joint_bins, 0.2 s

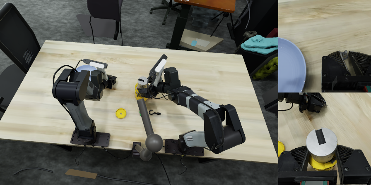R joints 25 77 37 2 -32 -22, 295 0 130, 39 76 -52, 89 -45 0, 56. L joints -1 103 25 48 10 6, 412 212 25, 85 -18 -50, -20 -98 0, 19. Camera -170 -8 846, 50 3 -87, 9 -100 2

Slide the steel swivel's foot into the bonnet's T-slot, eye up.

128 128 128 128 128 128 42 128 129 128 130 128 128 36
